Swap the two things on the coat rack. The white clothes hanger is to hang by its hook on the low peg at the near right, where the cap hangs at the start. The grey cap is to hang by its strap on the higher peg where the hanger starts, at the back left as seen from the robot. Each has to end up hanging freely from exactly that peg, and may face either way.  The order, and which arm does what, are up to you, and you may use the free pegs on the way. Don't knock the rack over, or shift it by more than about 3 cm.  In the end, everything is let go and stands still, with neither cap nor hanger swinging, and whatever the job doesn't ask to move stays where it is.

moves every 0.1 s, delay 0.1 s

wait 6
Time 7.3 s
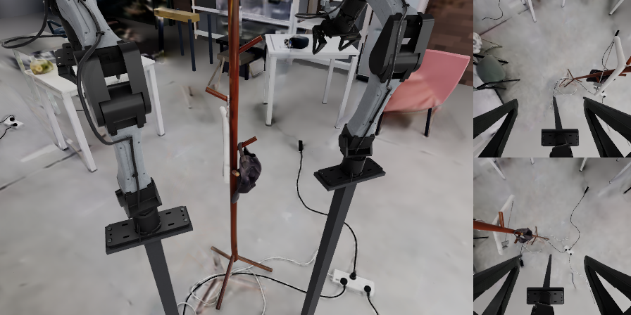C538 R573576501483588544594501535098 L408577436482586547594501535098

R498507502500497501492 L505504503500501500460
R495514504500494502492 L511508505500501501460
R491524508500488503485 L521516509502502501475
R486529508501483505485 L528518509503501502493
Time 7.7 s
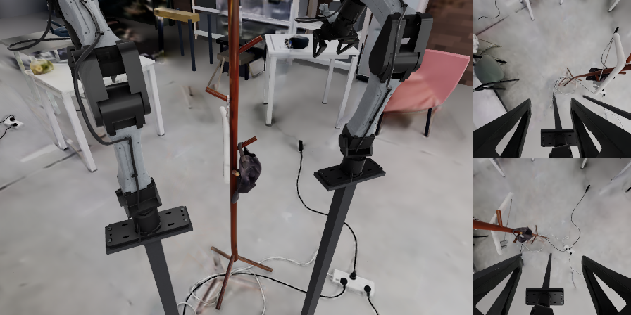C538 R573581503482589541593502537085 L412581439484587547595501532056

R486523505501484505485 L523512504503500502500
R485522503501483505490 L522513503504498502500
R484523506502482506495 L523517505505498503500
R483530506502481507500 L529522506504499502500
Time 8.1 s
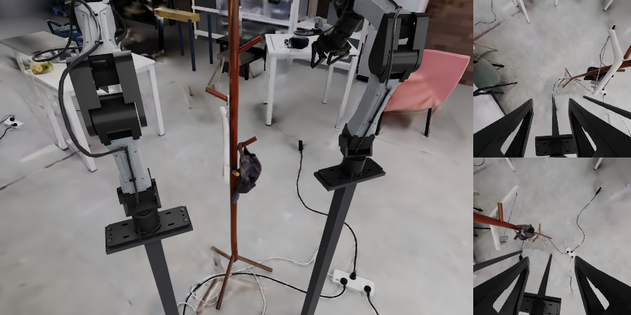C538 R570591505473589538587505550068 L421588442484585550596502528053

R486521504501484506500 L519514503503498502500
R486523503501484506500 L518514503504497502500
R485525505502483506500 L521516505505498503500
R484533505501482507500 L527521505505499502500
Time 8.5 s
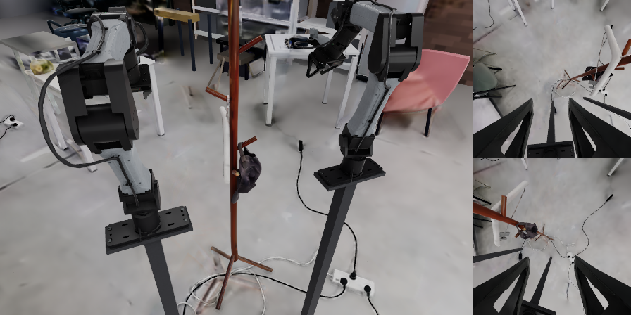C538 R567601507464587534578508561068 L430595444484584552597503524053

R486526503501484506500 L519516503504498502500
R486526502501484506500 L518516502504497502500
R484527503503483507500 L521517504506498502500
R483534503502482508500 L526522505506499502500
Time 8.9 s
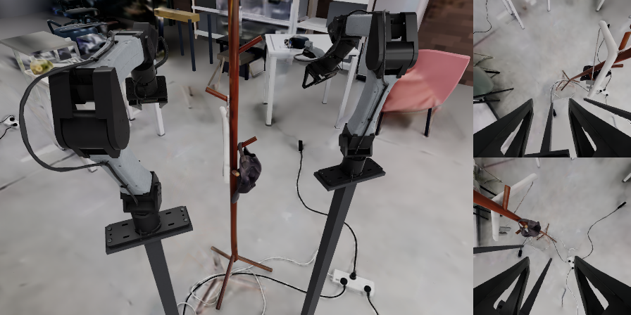C538 R564611508457585529569511572068 L439603446484582555598504521053

R486526501501485507500 L518516502505498502500
R486525500501484507500 L517516502505497502500
R485526501503483508500 L520518504507497502500
R484534501503482508500 L525523503507499502500
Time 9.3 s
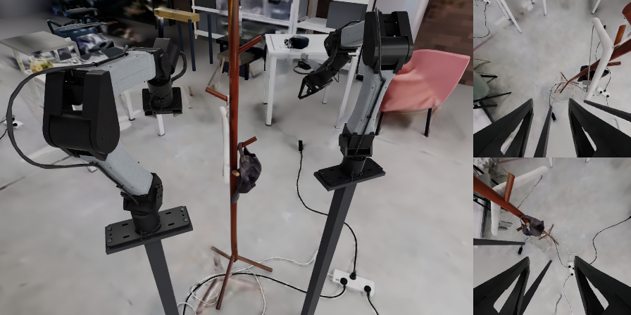C538 R561622509449583522557514581068 L448611448485579559598505519053

R486527499502485507500 L517517501505498502500
R486526498503485508500 L516518501505497503500
R484527499504484509500 L520521503506498503500
R483534497503482509500 L525528502505499503500
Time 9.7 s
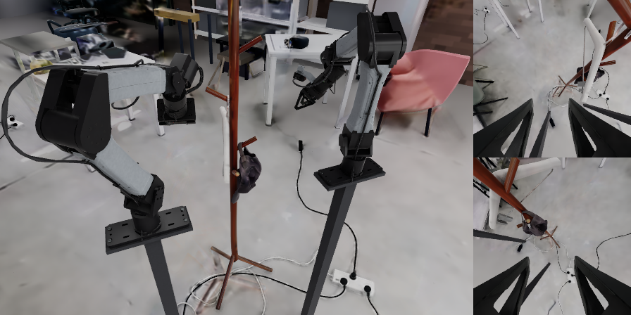C538 R558633509443581516545515588068 L457618449486575564599505516053

R485527495502485508500 L516521501504497503500
R485526495503485508500 L516520500505497503500
R483527496505484509500 L520521501507498502500
R481534494504483510500 L524527499507499503500
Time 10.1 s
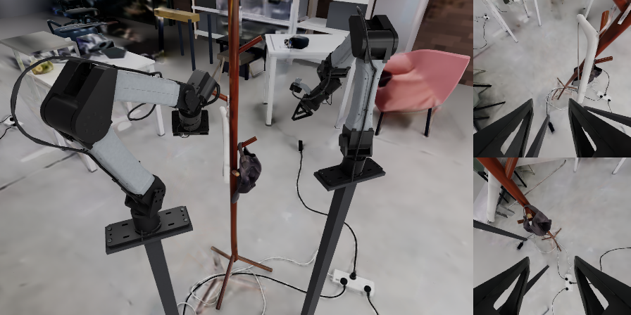C538 R555644509438578510533515593068 L465627449486572568599506513053

R483527492503485509500 L515521498505498503500
R481525492503485509500 L515520498506498503500
R479527493505484510500 L519520500509498502500
R477534491505482511500 L524527498509500503500
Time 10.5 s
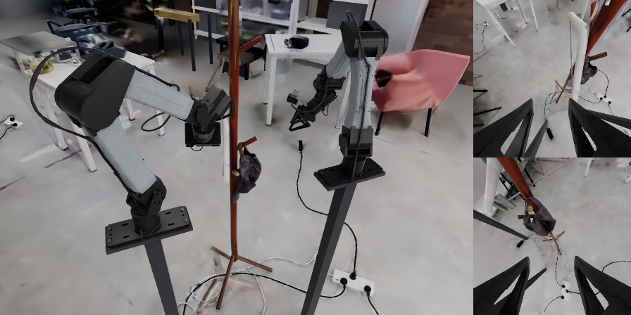C538 R552655508433574503520514597068 L474635449488567573599506511053

R481525491504485509500 L514522497506498504500
R480524491504485510500 L513521497508498504500
R477525494507485511500 L517521498511499503500
R475532493506483511500 L521528496511500504500
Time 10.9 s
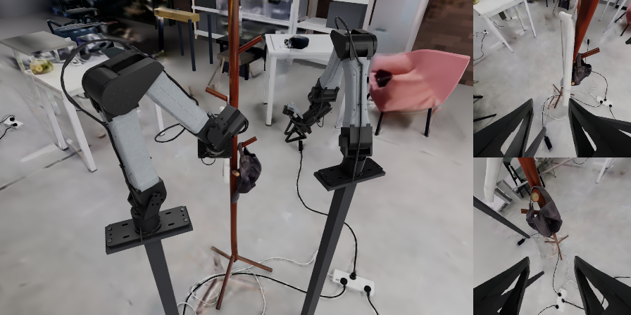C538 R548667504429570494506514599068 L483644449489561579599506508053

R479521496506486510500 L511521496508499505500
R478519499508486511500 L509519498510498505500
R475520501509486512500 L512519501514498504500
R473525497508485512500 L514524499514499505500
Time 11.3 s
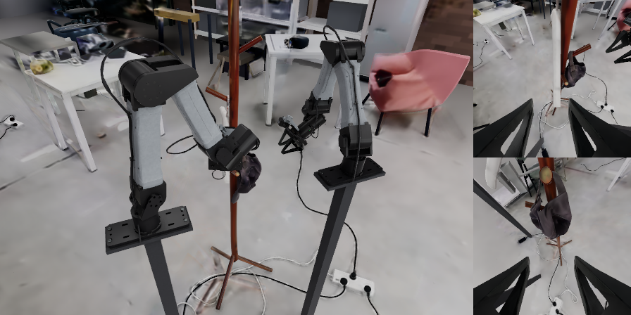C538 R543677501426566487492510599068 L490652448491552585600507507053

R478519495506487510500 L505519497510499507500
R479514498506489510500 L498507499507498506500
R480510502507490510500 L496498501505498504500
R480510501506491510500 L497496501504498503500
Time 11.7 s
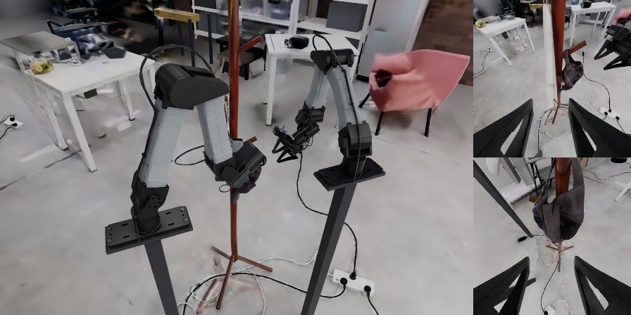C538 R538685499425563481480506598068 L492658448489546588599510507053

R482509499505492509500 L498497500503499502500
R484507499504493508500 L498498500502499502500
R486504500504494508500 L499499499
R486503501504495508500 L498499499
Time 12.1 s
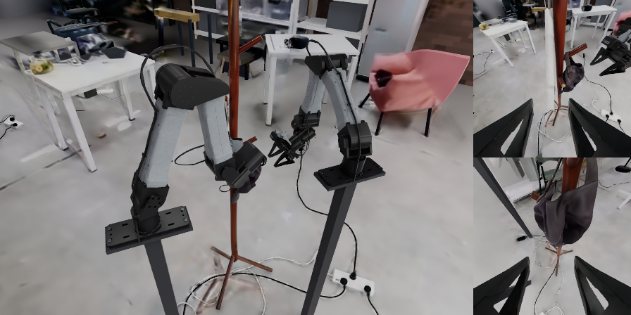C538 R535689497424561477474503597068 L492657448488544589599510508053

R487503502504495507500
R487504501503495507500
R487504501503495507500
R489502501502496506500
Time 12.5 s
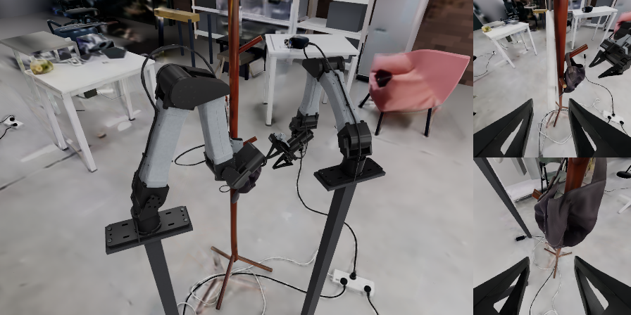C538 R534691497423560476471501596068 L492657448487543589599511509053

R490499502502497506500
R491497503502498505500
R492497503502498505500
R492497502501499505500
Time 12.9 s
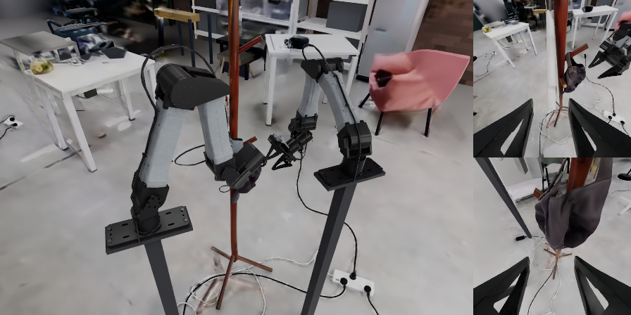C538 R533691496423559476470500595068 L491657448487544589599512509053

R492498502501499505500
R493498502501499504500
R496499501
R498499501
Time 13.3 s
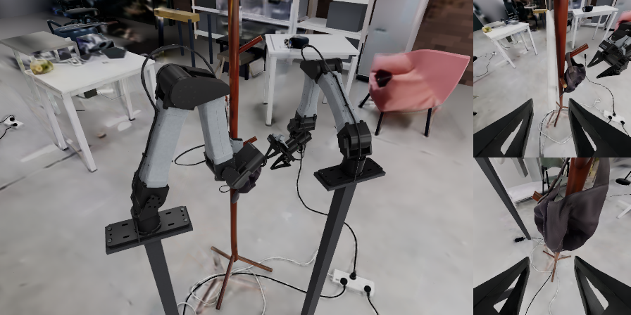C538 R532691497421557475469498595068 L491657448487544589599512509053

hold
hold
hold
R497504499 L500505507
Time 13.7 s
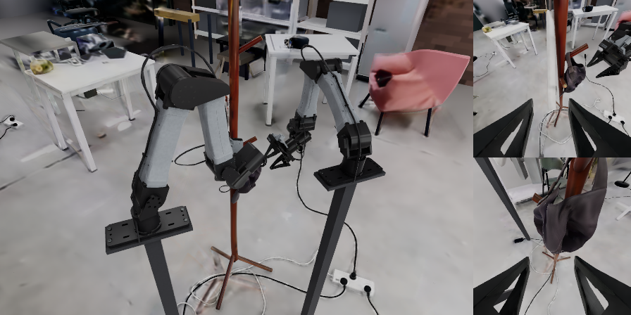C538 R531691497421556475469498595068 L491657448487544589599512509053

R494507499 L499510514
R488513495500500498500 L498517523500501500500
R484517493499500497500 L496521530
R481519490497501497500 L497521533
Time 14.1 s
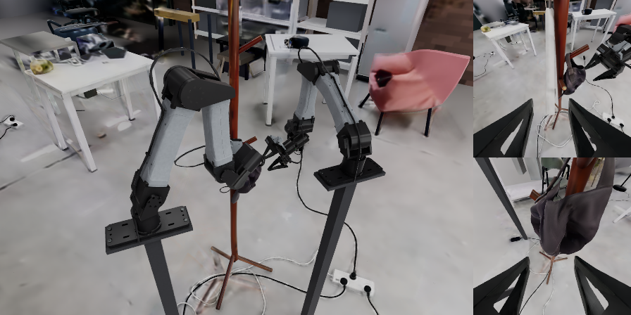C538 R527694497421556477467491594068 L490661453487542590599510510053

R481521489495502496500 L501518534
R483519491494503495500 L504514531
R485516493495503495500 L504511527500503499500
R492511497496504496500 L505507519
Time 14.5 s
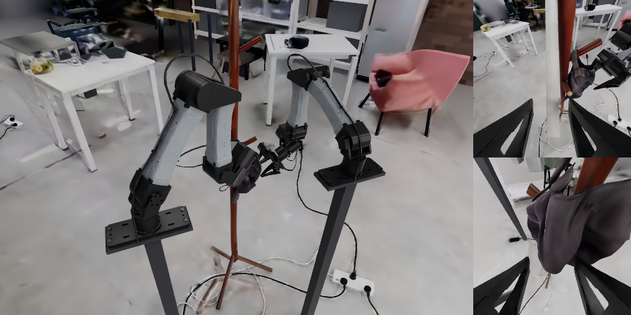C538 R520700494421556475465492593068 L489666461487543589599512509053

R498507499496504496500 L505503512
R501504499496503496492 L506500509500502499460
R501503499497502497492 L506499509501501498460
R501503499498501497485 L505498509501500497469
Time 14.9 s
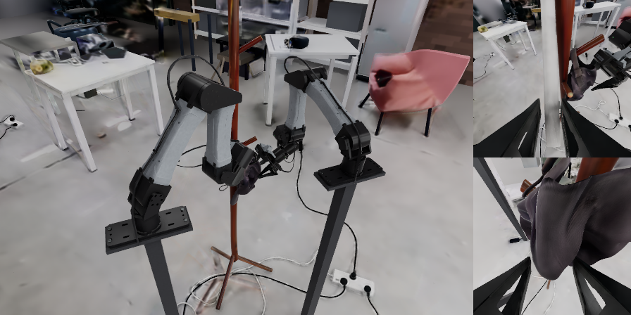C538 R519701494421557476467494594060 L489668462488544589599513507019

R502503498498501497485 L506498508501500497481
R502502498498501497485 L505498507501500498482
R501501499499501499485 L504499505500501498482
R500500499500500500485 L504499503
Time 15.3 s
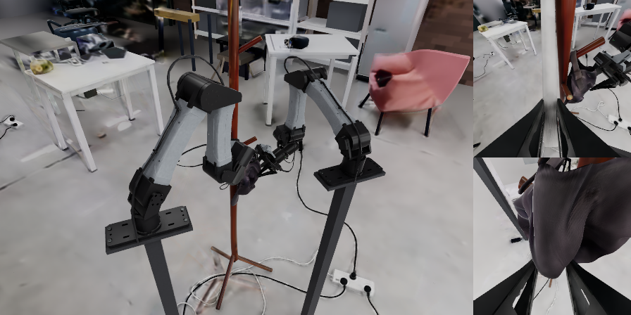C538 R520701494422558476468497595039 L489667464487543589599512509019

R499499499500500500485 L505500501
R499499499500499500485 L504499501
R499499499500499500485 L504499500
R499499499500499501485 L503499500
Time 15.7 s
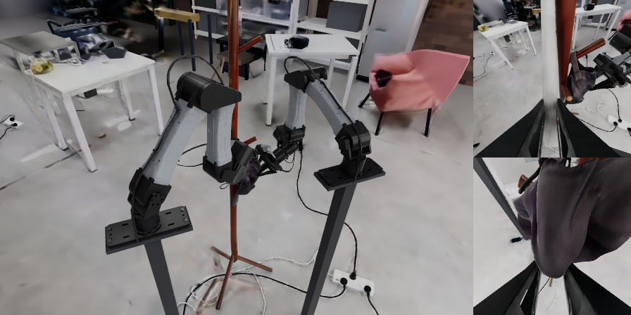C538 R520701494422558476468497595034 L489667464487543589599511509019

R499499500501500501492 L503499500
R499499499500500501492 L502499500
R500495499500500500492 L502498500
R500492499 L501497500
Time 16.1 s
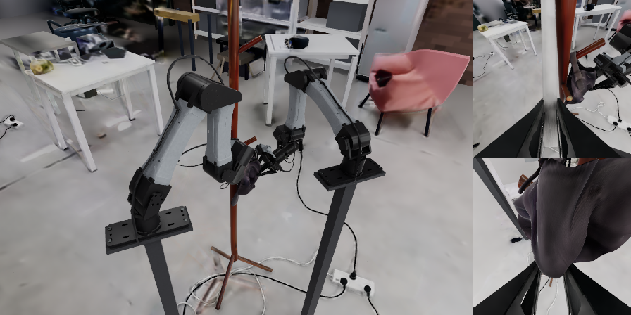C538 R520702494422558476468497595034 L489667464487543589599511509019

R504485500 L499493500
R508479501 L497489500
R517471505502499500490 L487481499
R525466511504499501490 L477474498
R532465515507498502490 L468470497
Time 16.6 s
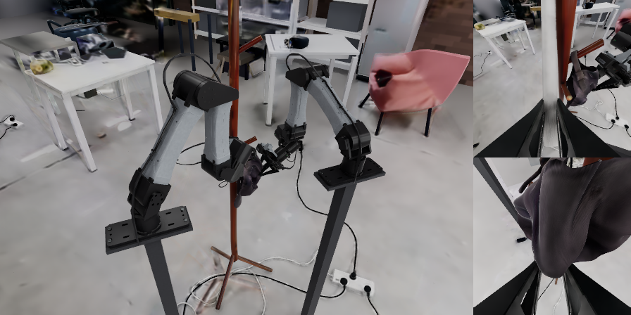C538 R524697491425560472468505595034 L488665464491546589599510505019

R536466518509499501490 L461470497503497501490
R527472516510498502490 L466477496503496502490
R528473515511498500490 L465478495503495502490
R530475513509498498490 L466478495502496502490
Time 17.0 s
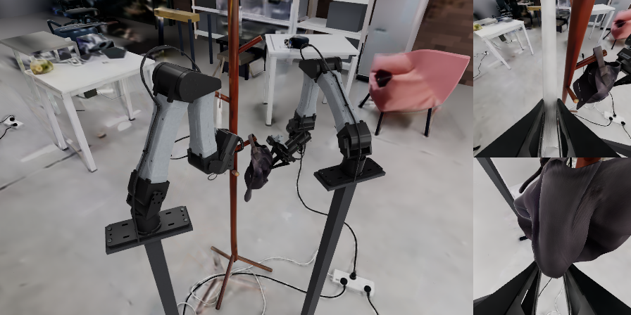C538 R534690494426561473469504595033 L481658464493546588600509503019

R530475511508498498490 L464477495503495502490
R528477514509498497490 L468480496503495502490
R523480512509498497490 L472486494502495502490
R519482511509498497490 L475488494501495502490
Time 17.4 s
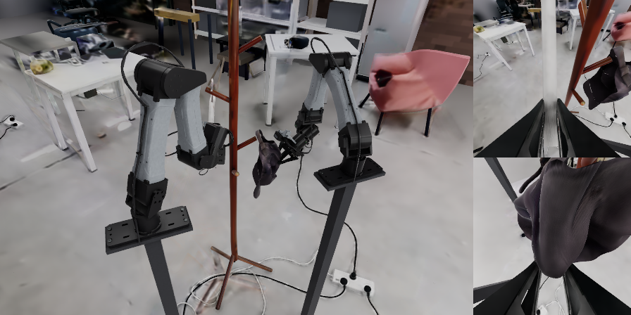C538 R542685495428564473468504595033 L474653465493545589600509503019

R517483510507499497490 L477489494501495502490
R516485507505500498490 L479490494502495502490
R514486506505500498490 L480492494502495502490
R513487506505500498490 L480493493501495502490
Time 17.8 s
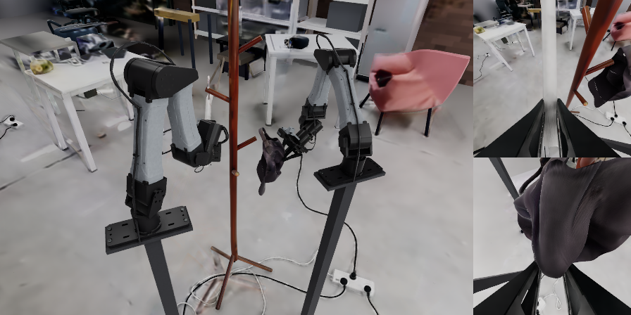C538 R545683496430567474467502594033 L471651464494545589600509502019

R513486506504500498490 L480492494502494501490
R513486506504500498490 L480491494502494501490
R511487506505500499490 L481494494502494501490
R508488507505500499490 L483495494502494501490
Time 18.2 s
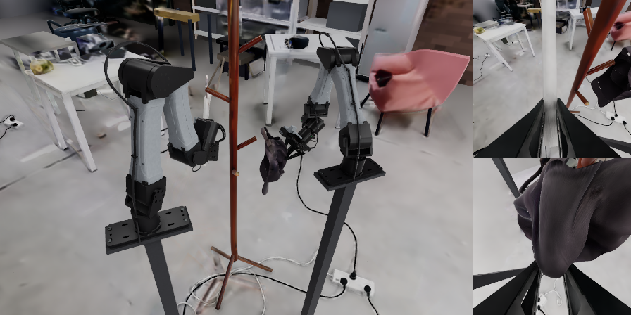C538 R548682496432569474466502594033 L469649464494545589600509502019

R507489506504500500490 L484496494501494502490
R506490504503501500490 L485496494502494501490
R506490505504501500490 L485495495502494501490
R506491506504501500490 L485496495502494501490
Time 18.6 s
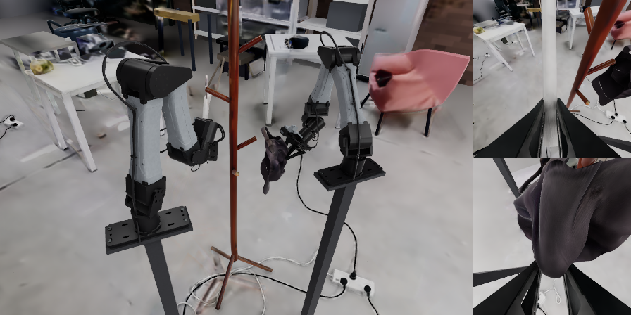C538 R548681496433569474466502594033 L469649464494546589600509502019

R504492505503501500490 L487496497502494501490
R502496502 L490496498502495501490
L494497499502496500490
L496498500
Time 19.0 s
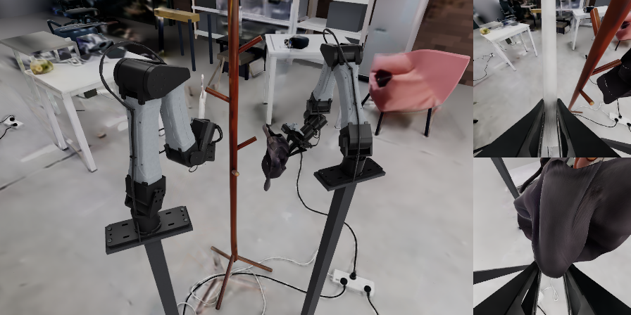C538 R549679498432570477467499594033 L466648463490544589599511506019

hold
hold
hold
hold
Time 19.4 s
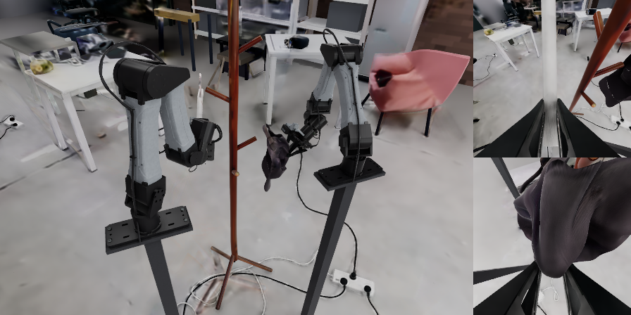C538 R549679498432570477467499594033 L465648463489544589599511507019

hold
R503491504500503501490 L505506489496498498490
R505482507500506501490 L509512479493496496490
R508470511500509501490 L512513469492493495490
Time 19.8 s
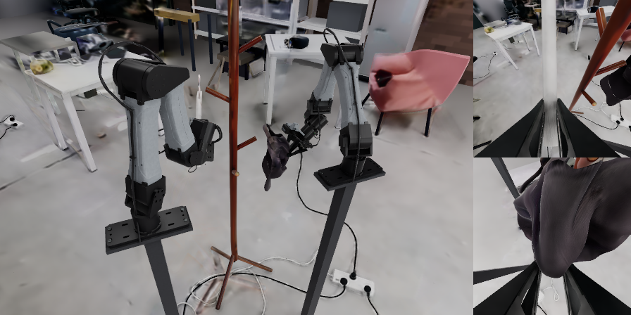C538 R550677498432570478469499595033 L465651460487548586599511509019

R509464512499512502490 L515510465493491493490
R509464512498513503490 L513508465495489492490
R509463511497515504490 L514505467497488491490
R509461510496515504490 L515503468498488491490
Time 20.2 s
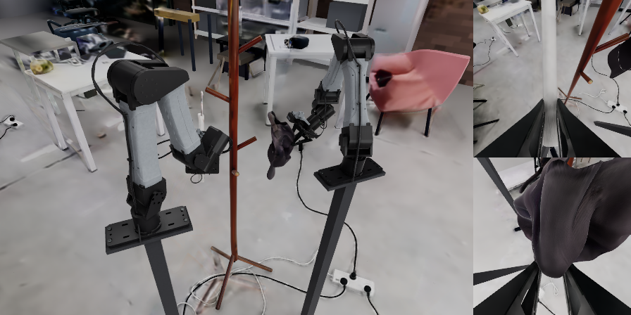C538 R555665503430570488480496598033 L469657445483560578599512512019

R509459510496516504490 L519501470499489490490
R505469509497513504490 L519495484503490489490
R505469508496513504490 L521494484503491489490
R506467506495514505490 L521495478501492492490
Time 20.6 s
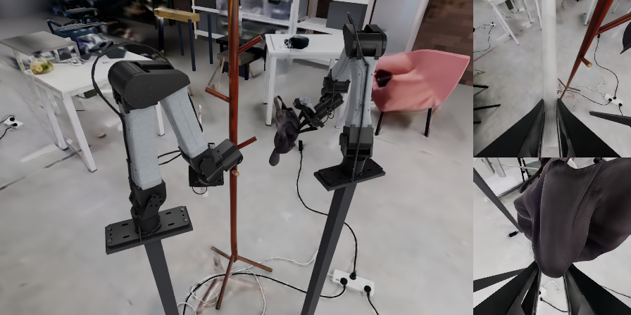C538 R558654506428569498494496600033 L472660434480566573598509518019

R509461509496515505490 L524497470500494492490
R506468509497512505490 L522496480502494491490
R506468509497513505490 L522496479502494491490
R507465510497514505490 L521497473500496494490
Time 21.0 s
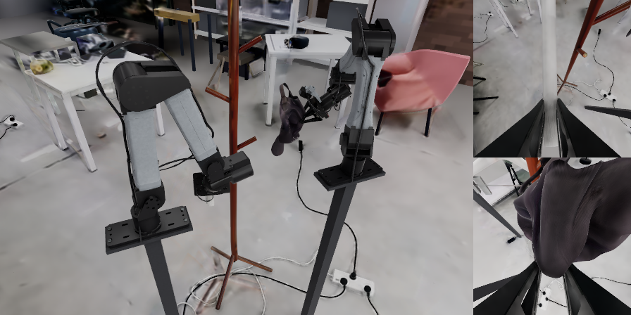C538 R562643508427568506507498600033 L478660424482569570598505521019

R510457512498516505490 L524499466499498494490
R507464511499512505490 L520500475500497494490
R507464512499512505490 L518499473499498494490
R509461514499513505490 L516497469498499496490
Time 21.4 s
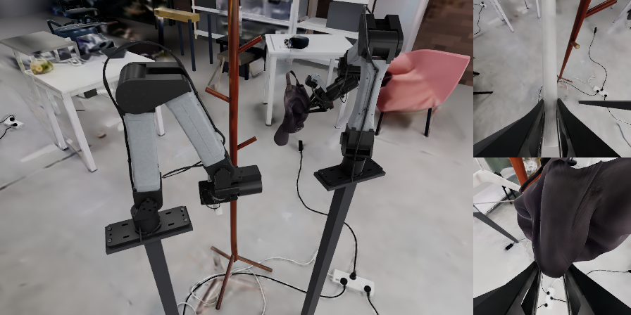C538 R566633509427567515520499598033 L483659414486572568598501520019

R512453517500516505490 L519496463497502495490
R509459517502513505490 L518497472498500495490
R503474513501508505490 L515493471499503493490
R499487509499504504490 L514488467499506492490
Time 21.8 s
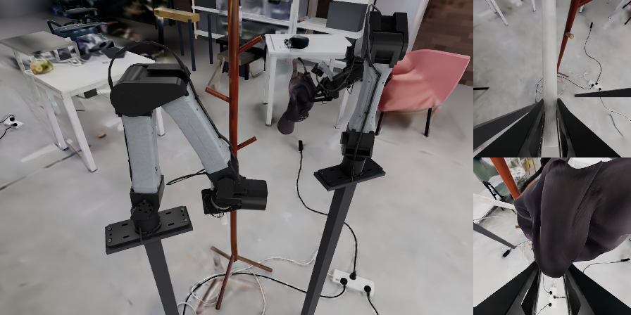C538 R569622511429565526533498594033 L488658404491575566599497517019

R498492508499502504490 L514486468500508492490
R498492508500501503490 L518487474502511490490
R498492508500501503490 L521488478505513489490
R499492508500501503490 L528496491509515490490
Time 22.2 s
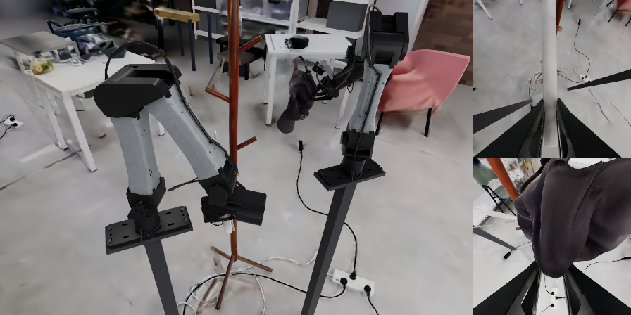C538 R569622511428565526534499594033 L494655393509576565599485505019

R499494507 L532504504514515493490
R499498504 L516506511514512501490
R499502501 L508511521516510509490
R500503500 L511513527516509510490
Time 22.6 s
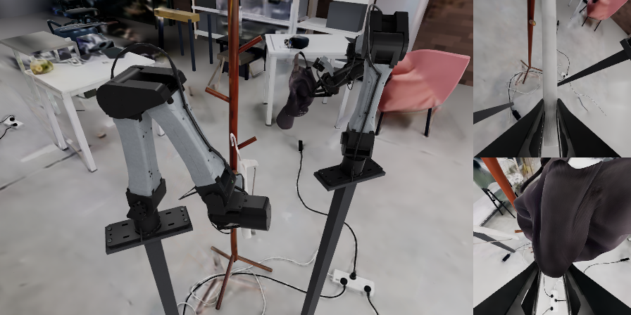C538 R569620513427563527535500594033 L506656392528569567595468494019

R500502500 L517517533517508511490
L505513526515507514490
L502513528515506515490
L508512533514504512490
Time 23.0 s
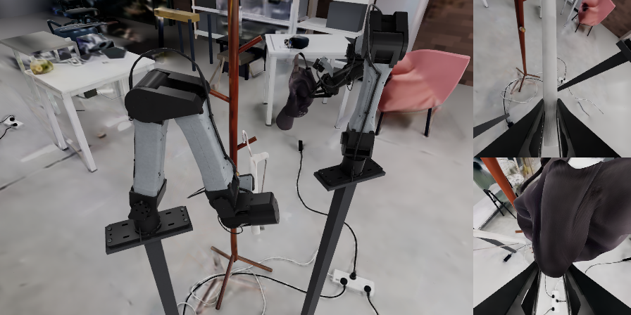C538 R569620513427563527535500594033 L513660400530563572594469488019

L510515539515502513490
L504513530513502514490
L508510530512502512490
L511508535511501510490
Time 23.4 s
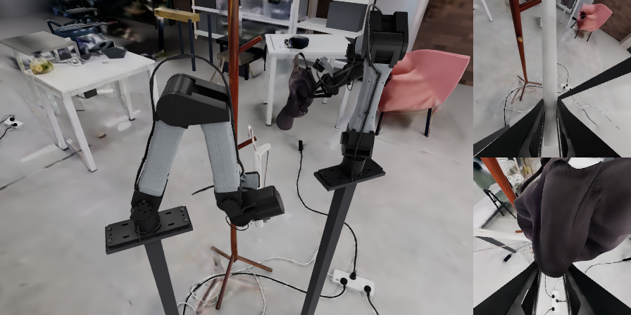C538 R569620513427563527535500594033 L516665411528557577595473486019

L512510542511499510490
L507510532510500511490
L506510531509499512490
L506510535509498511490
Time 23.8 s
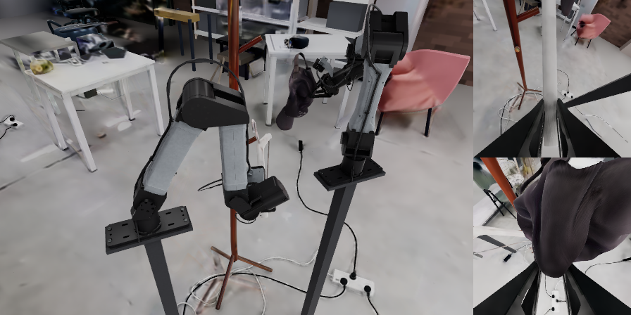C538 R569620513427563527535500594033 L520667422524552582596476487019

L507511543509497509490
L504510533507498510490
L502513531506499512490
L505515533506500511490
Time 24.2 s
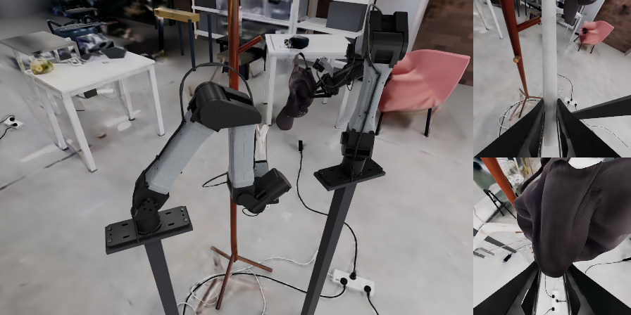C538 R569620513427563527535500594033 L522669434519548586597479490019

L507517540506499510490
L503517530504500511490
L505519528503502511490
L509523530502503511490
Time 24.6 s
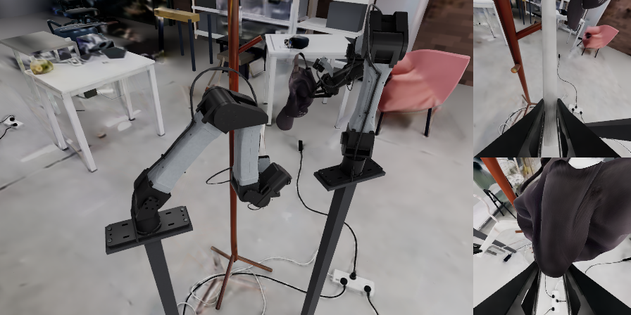C538 R569620513427563527535500594033 L523672446514543589598482493019

L510527535501503511490
L507524526500504510490
L505527523500505510490
L504532524499505511490
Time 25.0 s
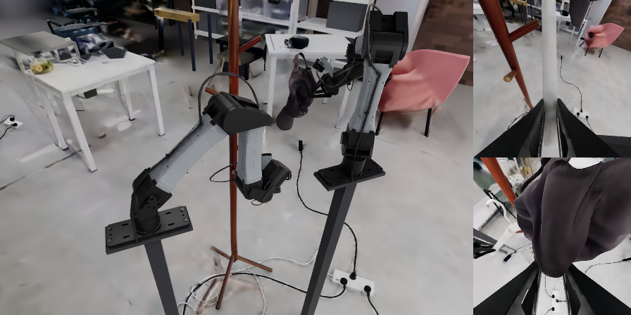C538 R569620513427563527535500594033 L525677456512542590599487493019

L502537527498505512490
L500531520498505510490
L499528515498506509490
L501527512498506508490
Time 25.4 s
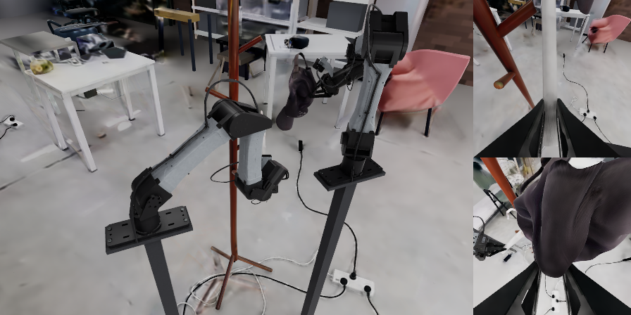C538 R569620513427563527535500594033 L523685464510544589599494492019

L500528511497505508490
L499526509497505507490
L500523506498505506490
L501520505498504505490
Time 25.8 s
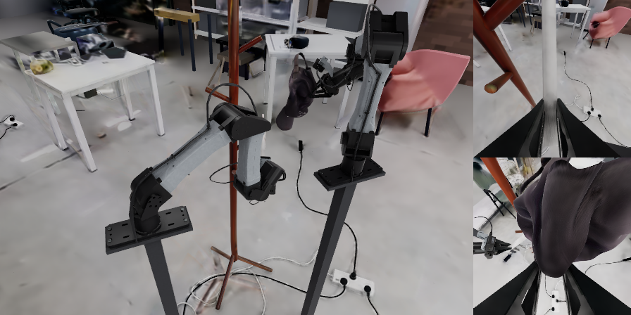C538 R569620513427563527535500594033 L522690467510546588599498490019

L502519504498504505490
L501518504498504505490
L500519504498503505490
L500519504498503505490
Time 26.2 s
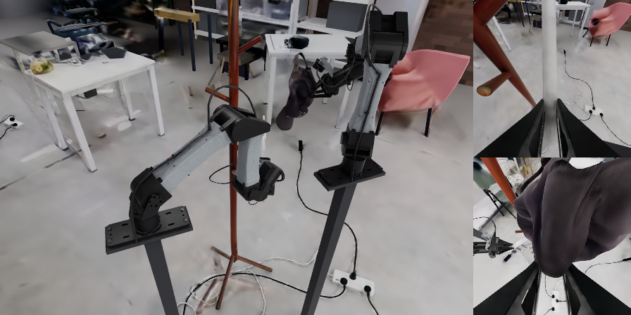C538 R569620513427563527535500594033 L522693469510547588599500489019

L501517503498503504490
L502514501498503504490
L502513500499503504490
L502512499499503504490
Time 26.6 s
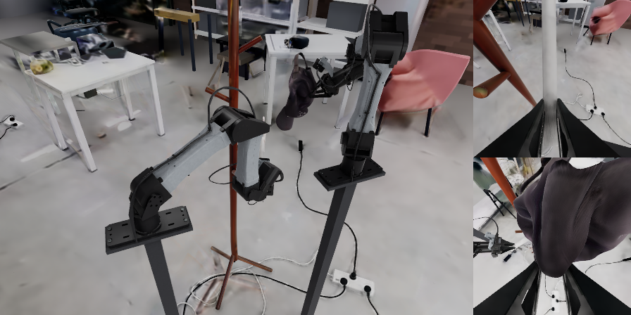C538 R569620513427563527535500594033 L521694470510547588599500488019

L502512499499503504490
L502512499499502503490
L501510498499502502490
L501506499
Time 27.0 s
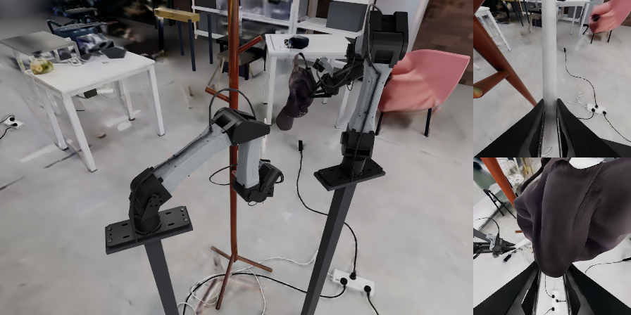C538 R569620513427563527535500594033 L521696470511548587599502487019

L501502500
hold
hold
hold
